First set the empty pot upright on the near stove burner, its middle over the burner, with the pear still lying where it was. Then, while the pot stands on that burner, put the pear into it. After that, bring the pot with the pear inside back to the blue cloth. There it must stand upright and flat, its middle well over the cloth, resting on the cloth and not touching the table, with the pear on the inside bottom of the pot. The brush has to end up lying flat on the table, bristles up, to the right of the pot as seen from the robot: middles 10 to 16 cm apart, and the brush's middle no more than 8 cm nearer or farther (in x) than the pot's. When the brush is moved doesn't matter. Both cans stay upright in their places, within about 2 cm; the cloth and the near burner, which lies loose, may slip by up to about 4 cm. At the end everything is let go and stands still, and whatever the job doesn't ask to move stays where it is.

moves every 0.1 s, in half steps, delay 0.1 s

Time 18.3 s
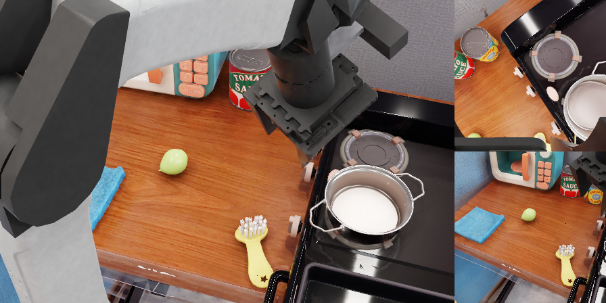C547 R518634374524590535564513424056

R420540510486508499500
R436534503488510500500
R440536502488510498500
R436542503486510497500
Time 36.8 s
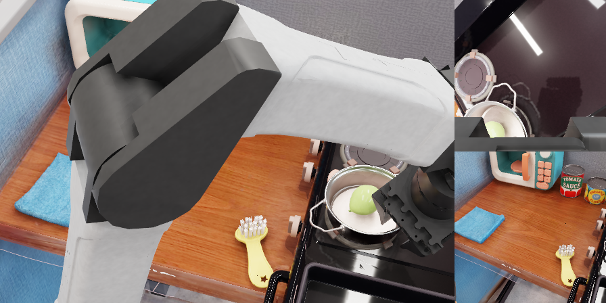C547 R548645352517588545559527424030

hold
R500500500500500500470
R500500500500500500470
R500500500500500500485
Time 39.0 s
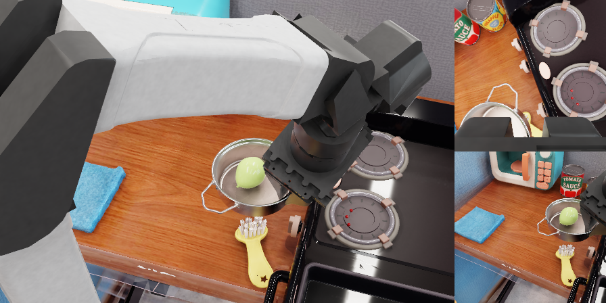C547 R516639360504588546578526443005

R419482527507474495495
R447480520507482495495
R447482520507486495495
R438484522507484497495
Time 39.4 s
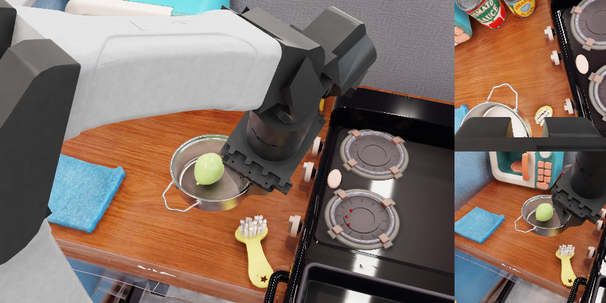C547 R505640363498589546585526454005

R421486529507480497495
R451484523507488497495
R452486523507488495495
R444488525507486495495
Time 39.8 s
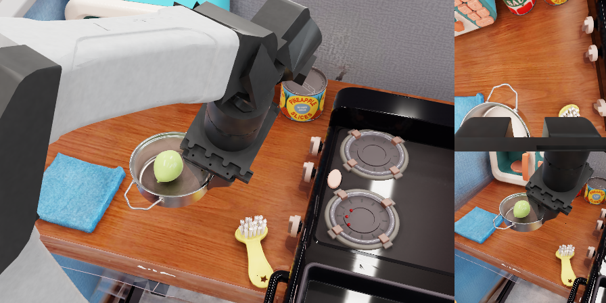C547 R494640366492589545589527463005

R424490532509480498495
R449486522509490498495
R452488525508490500495
R443492529509488498495
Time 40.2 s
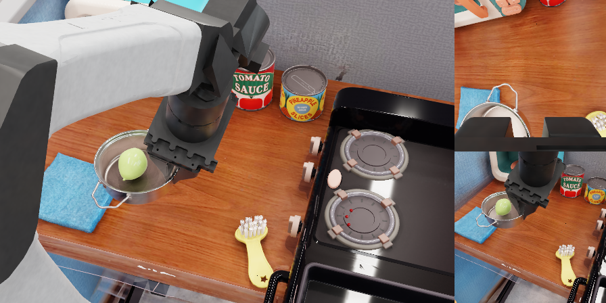C547 R483642369487589544593526473005

R426496534508482500495
R449494522506490501495
R451498523504490501495
R443506527504486501495
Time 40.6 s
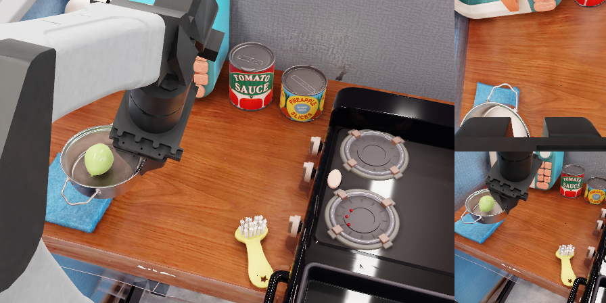C547 R473643373483589543595527483005

R426514532502480502495
R449510520502488502495
R468522516502494502495
R480530516
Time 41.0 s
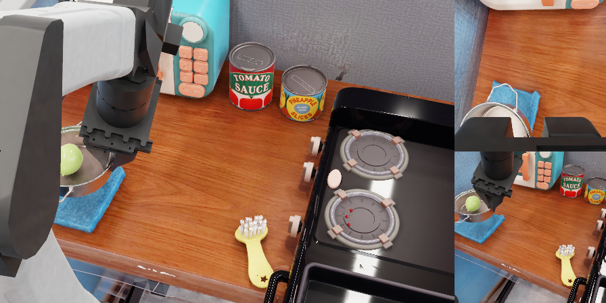C547 R463646377478588542596527493005

R479538514502498500495
R478532508
R484522509502498500495
R490516510
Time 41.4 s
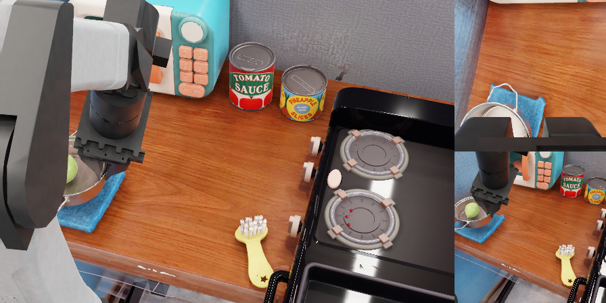C547 R460653378478588541596526495005

R494514507
R497512505
R497510505
R496510507
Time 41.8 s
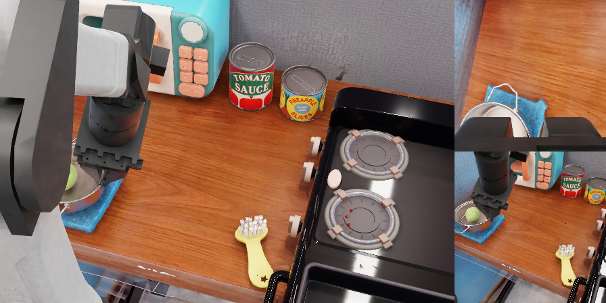C547 R459656379478589541596526495005

R498510508
R498504508
R496498507
R498494508
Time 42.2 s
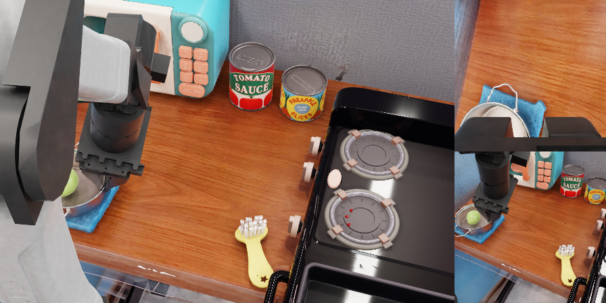C547 R459659379478589541596526495005

R498492508
R496494507
R498492508
R497494505
R497494505
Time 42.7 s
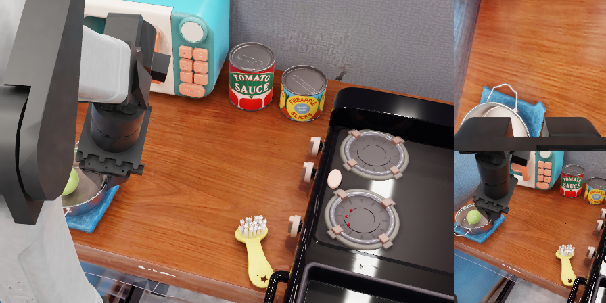C547 R459659379478588541596526495005

R497494504
R497494504
R499494504
R499494504
R499494504
R499494504
R499496504
R499496504
R499496504
R500496502
R500496502
R500496502
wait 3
R500498502500500500525
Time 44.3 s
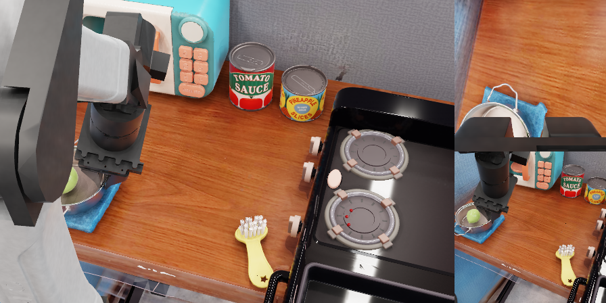C547 R459658380478588542596527495005

R500498502500500500525
R500500502500500500521
hold
hold
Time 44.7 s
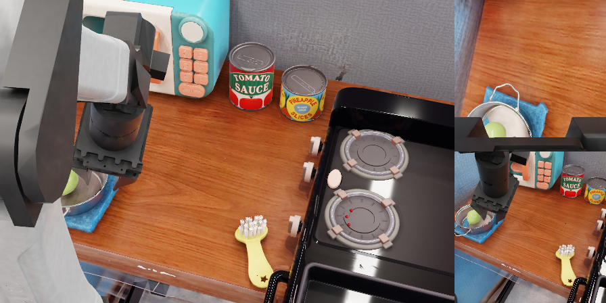C547 R459658380477588542596527496031

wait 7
R511478498502500498500
R522458494505502495500
R543428488510502490500
R563408490519502486500
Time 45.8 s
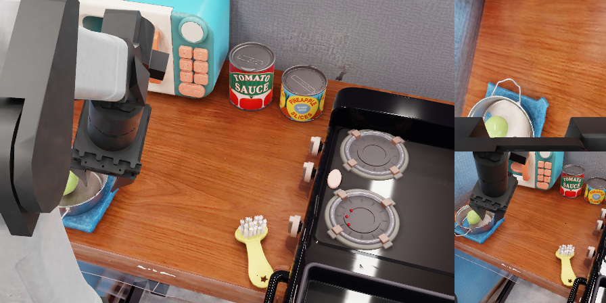C547 R459655377477588541596527495030

R585432484520500482500
R591468475516496481500
R585498462508494481500
R578514448503492484526
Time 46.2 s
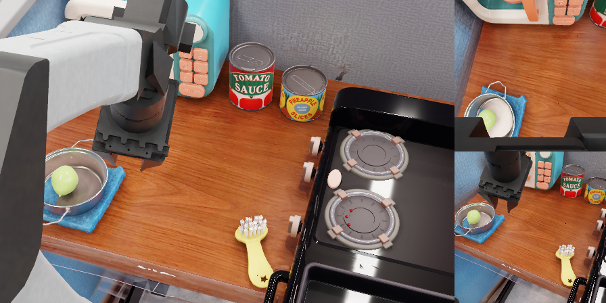C547 R472644376486585552598520494030

R572524437501490486526
R566530434498488489514
R566530436498488489500
R564530437500486490500
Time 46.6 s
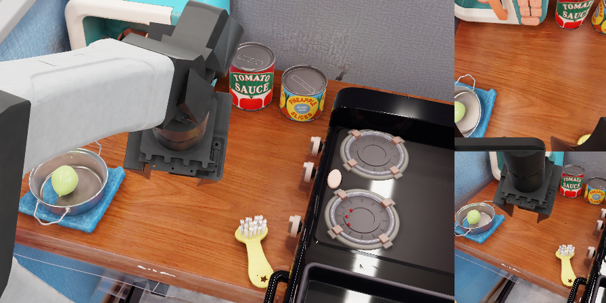C547 R486645370493584555599512494057

R561528439500486490500
R552526443500486490500
R541524449502486492500
R530526455501488494500
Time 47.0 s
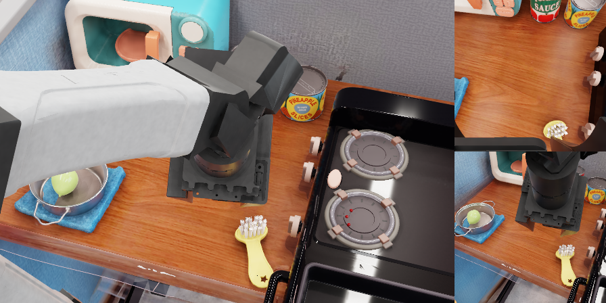C547 R498646363499583556600505495056

R522524460501490496500
R515522466498490498500
R505520475498492500500
R502522478498492502500
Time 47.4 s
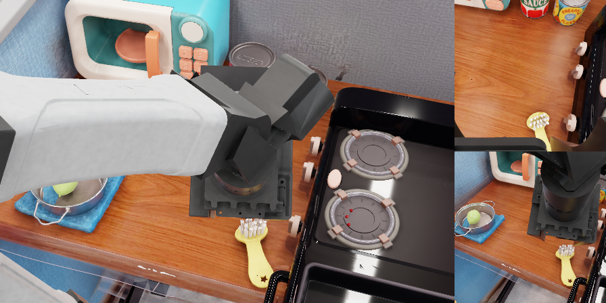C547 R504647359501582558600500498056

R503524476497494504500
R503524474497496504500
R503524476497496504500
R503524476497496504500
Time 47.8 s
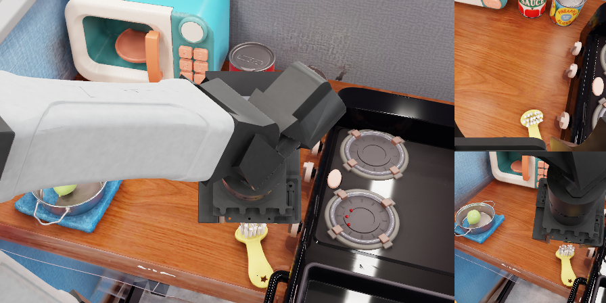C547 R507647358502581559600498500056

R503526476497498505500
R498524479497498505500
R491524484497498505500
R489522485497498505500
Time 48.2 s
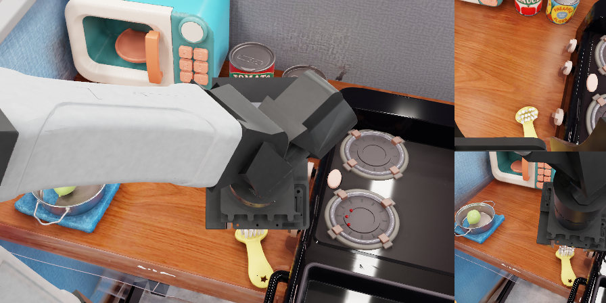C547 R508647357502581559600498500056

R489522485496498507500
R489522485494498507500
R489522485494498507500
R489520485497498505500
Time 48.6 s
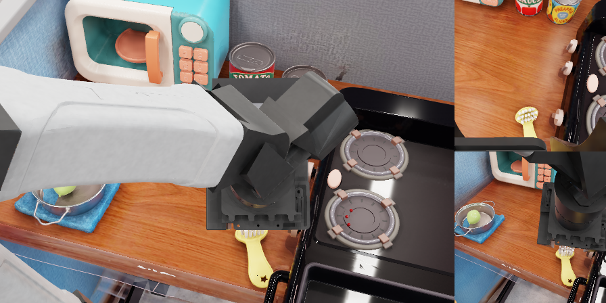C547 R508648356501581559600498500056

R490514488
R495508495
hold
hold
